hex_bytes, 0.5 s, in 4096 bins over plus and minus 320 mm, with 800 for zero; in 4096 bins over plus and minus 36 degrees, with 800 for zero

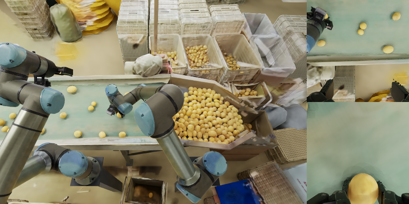R -241 1136 586, 0 100 -1, -87 0 50, 44. L -438 636 549, 0 86 51, -100 -1 2, 88. Camera 1145, 1 85 52, 100 -1 0

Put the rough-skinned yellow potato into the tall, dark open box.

8017FF7677EC7F87FAF56800800800800800800000
